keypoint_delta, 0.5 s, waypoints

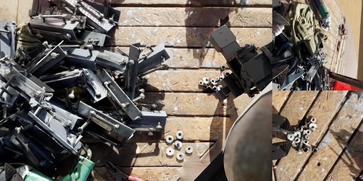R 252 1005 198, 0 100 0, 85 0 52, 20. L -326 819 -9, -29 59 75, 93 -2 37, 92. Camera 1018, 0 98 20, 100 0 0

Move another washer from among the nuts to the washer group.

R499487501509500506490500494
